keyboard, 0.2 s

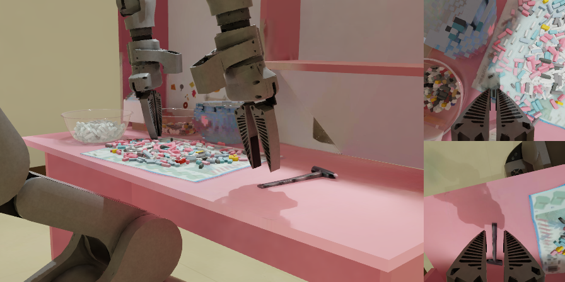R 93 210 909, 23 97 2, -51 10 85, 44. L -148 232 1340, 11 99 1, -31 5 -95, 14. Camera 258, 0 19 98, 100 0 0

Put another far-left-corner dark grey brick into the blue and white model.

L> d1 f4
